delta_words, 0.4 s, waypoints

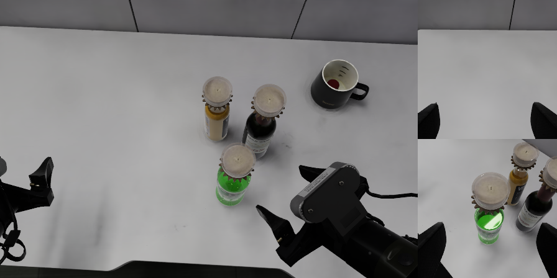R 108 530 113, -51 65 57, 75 1 66, 77. L -303 605 175, 3 57 82, 100 0 -4, 78. Camera 865, 0 94 34, 100 0 0

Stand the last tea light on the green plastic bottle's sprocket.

done
